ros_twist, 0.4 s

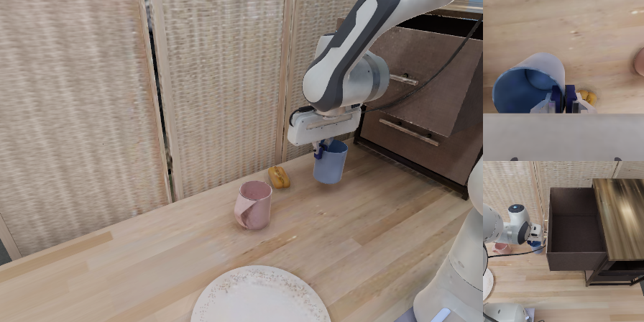R 426 -53 145, 0 -1 -100, 10 100 -1, 4. Camera -80 513 567, 72 -46 -52, -53 -85 0

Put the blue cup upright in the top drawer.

twist: {linear: {x: -0.021, y: 0.048, z: 0.228}, angular: {x: 0.01, y: -0.01, z: -0.07}}
gripper: {position: 0.000}
